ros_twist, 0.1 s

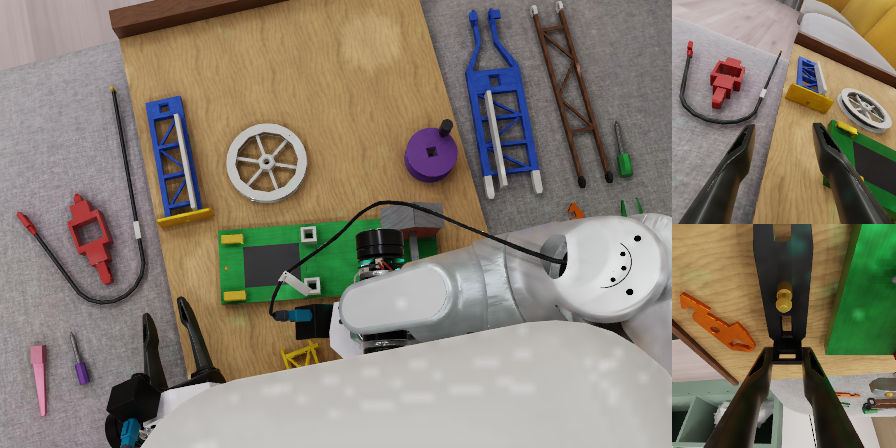R 197 -73 49, -5 -35 -94, 99 -14 -1, 19. L 248 174 53, 97 9 -22, 17 -91 37, 38. Camera 163 17 781, 19 -4 -98, -20 -98 0

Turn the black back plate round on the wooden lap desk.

right_twist: {linear: {x: 0.000, y: 0.000, z: -0.018}, angular: {x: 0.02, y: -0.01, z: 0.02}}
right_gripper: {position: 0.000}
left_twist: {linear: {x: 0.000, y: 0.000, z: 0.000}, angular: {x: 0.00, y: 0.00, z: 0.00}}
left_gripper: {position: 0.038}
